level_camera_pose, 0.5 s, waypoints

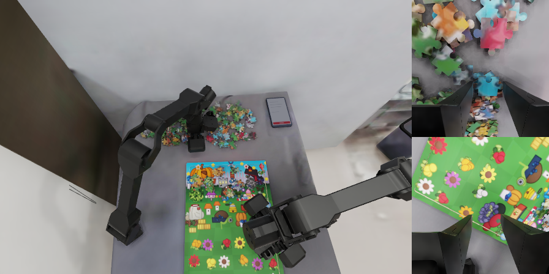R 158 733 64, -11 99 -4, -55 -3 84, 36. L -58 832 423, -2 100 -3, 10 -3 -99, 34. Camera 847, -2 89 46, 100 2 0
R539683266489599496445497584036 L485708356498600497510497401034

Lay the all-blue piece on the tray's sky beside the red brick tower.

L498700347497600497520498402028
